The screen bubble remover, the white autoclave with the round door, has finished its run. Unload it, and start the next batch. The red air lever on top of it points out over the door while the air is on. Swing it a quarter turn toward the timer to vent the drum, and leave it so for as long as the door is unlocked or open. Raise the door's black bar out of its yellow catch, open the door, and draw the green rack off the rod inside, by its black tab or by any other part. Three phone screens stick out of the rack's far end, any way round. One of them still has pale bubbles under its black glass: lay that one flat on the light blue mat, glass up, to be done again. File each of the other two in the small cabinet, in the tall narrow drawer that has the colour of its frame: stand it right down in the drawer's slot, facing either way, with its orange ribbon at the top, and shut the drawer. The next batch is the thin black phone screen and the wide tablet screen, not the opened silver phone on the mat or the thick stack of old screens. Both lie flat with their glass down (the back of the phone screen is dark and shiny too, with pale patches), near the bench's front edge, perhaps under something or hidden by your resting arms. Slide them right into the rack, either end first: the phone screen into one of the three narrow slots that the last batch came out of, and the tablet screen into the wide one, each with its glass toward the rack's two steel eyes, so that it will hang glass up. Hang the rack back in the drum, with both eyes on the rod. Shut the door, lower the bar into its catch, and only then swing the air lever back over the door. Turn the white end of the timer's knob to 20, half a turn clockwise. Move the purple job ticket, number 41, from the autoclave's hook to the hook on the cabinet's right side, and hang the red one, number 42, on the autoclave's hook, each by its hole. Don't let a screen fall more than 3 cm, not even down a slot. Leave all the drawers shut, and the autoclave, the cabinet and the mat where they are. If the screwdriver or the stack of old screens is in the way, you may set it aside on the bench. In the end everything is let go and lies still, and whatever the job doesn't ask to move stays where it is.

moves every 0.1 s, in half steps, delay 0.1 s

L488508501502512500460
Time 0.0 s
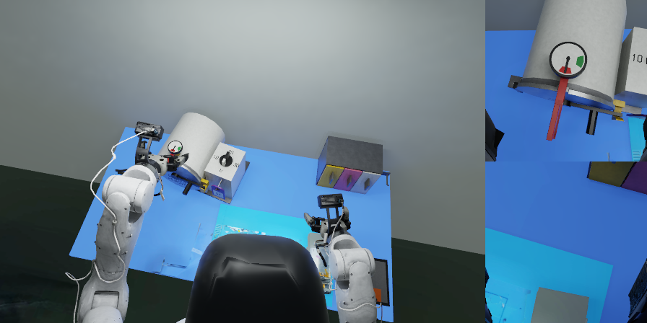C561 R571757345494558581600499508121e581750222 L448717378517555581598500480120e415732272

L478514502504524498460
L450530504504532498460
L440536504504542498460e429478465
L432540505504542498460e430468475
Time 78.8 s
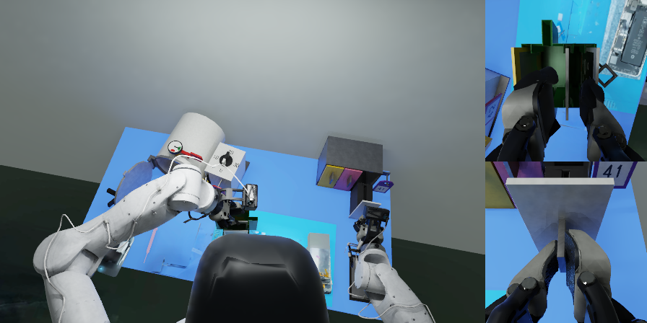C561 R610764347519536591598500480005e625716218 L501741333551586499498500400017e403696293

hold
R500500500500500500519
R500500500500500500519
R500502500500500500514
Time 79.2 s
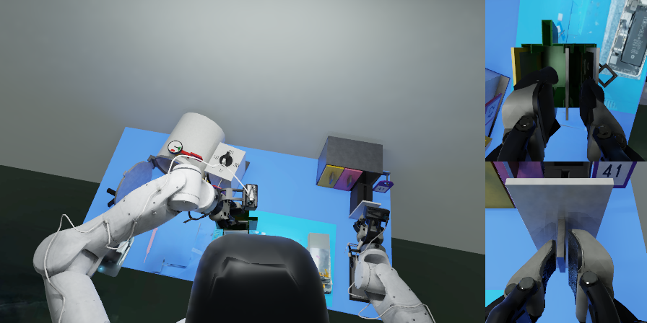C561 R610764347519536591598500480015e625716218 L501741333551586499498500400017e403696293

hold
hold
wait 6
L500518500
L502536500
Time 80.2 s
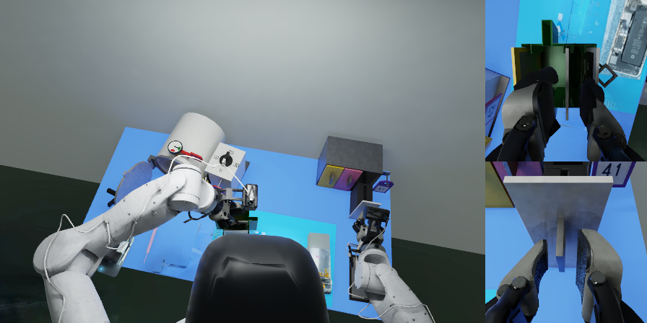C561 R610764347519536591598500480024e625716218 L501741333551586499498500400017e403697292

L502544496
L502540496
L504534496
L504534496e502504500
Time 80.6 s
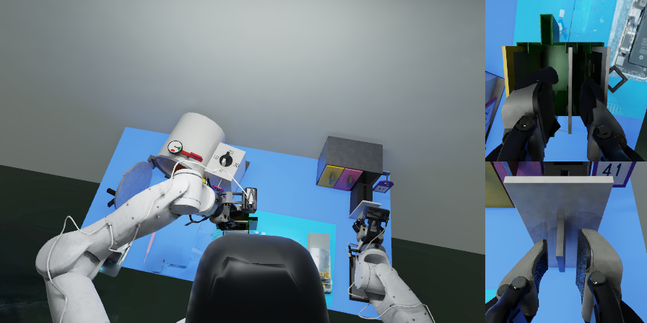C561 R610764347519536591598500480024e625716218 L500748333551586500498501400017e404699292

L504520496e502500502
L500508496
hold
hold
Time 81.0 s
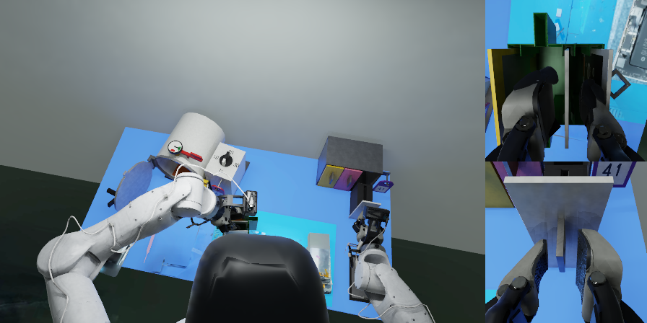C561 R610764347519536591598500480024e625716218 L501752333551586499498500400017e404700291

L500500500500502500493
L500500500500502500493
L500500500500500500490
L502500500500500500491
L502500500500500500494
